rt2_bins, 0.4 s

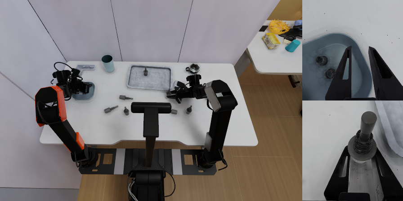R 358 -128 26, 22 81 -54, 96 -27 -2, 26. L 392 351 81, 67 -32 -67, -37 -93 8, 22. Camera -163 -8 873, 49 -1 -87, 1 -100 2

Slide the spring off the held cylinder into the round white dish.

0 129 138 139 127 129 124 217 121 95 139 115 110 109 197
